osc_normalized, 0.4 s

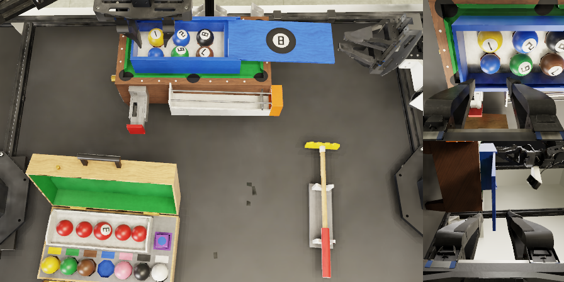R 260 -254 153, 1 100 6, 0 -6 100, 29. L 249 102 189, -3 -1 -100, -2 -100 1, 39. Camera -144 -2 782, 33 0 -95, -1 -100 -1

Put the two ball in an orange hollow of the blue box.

[0.000, 0.000, 0.000, 0.000, 0.000, 0.000, 0.07, 0.000, 0.002, -0.198, 0.000, 0.000, 0.000, -0.21]
